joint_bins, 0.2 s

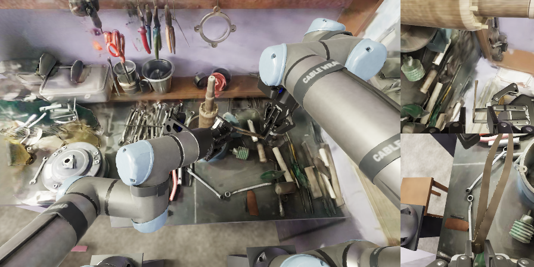R joints -82 -92 -103 -99 110 -91, 381 -235 235, -43 29 -86, 90 15 -40, 18. L joints -98 -77 -145 1 50 -71, 366 -111 273, 48 -72 -50, 43 -31 85, 28. Camera 76 -1 771, 51 -4 -86, -4 -100 2

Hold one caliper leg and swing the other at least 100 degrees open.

128 128 128 128 128 128 0 126 123 129 133 130 126 82
